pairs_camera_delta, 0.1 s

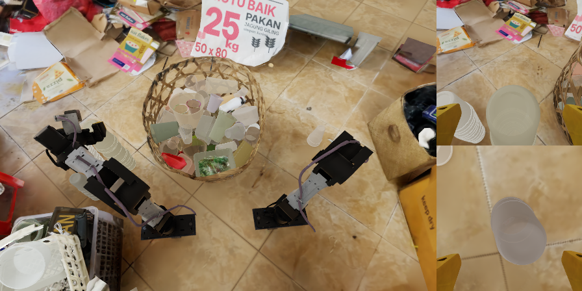R 501 104 1086, 23 26 94, 67 66 -35, 94. L -502 -72 900, -13 -57 81, 99 -16 4, 94. Camera 1166, -1 -47 -88

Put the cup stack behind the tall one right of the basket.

R: position x=+1 y=+5 z=+2 rotation rx=-0.6 ry=+0.3 rz=+0.7 | L: position x=+0 y=+0 z=+0 rotation rx=+0.0 ry=-0.1 rz=+0.2
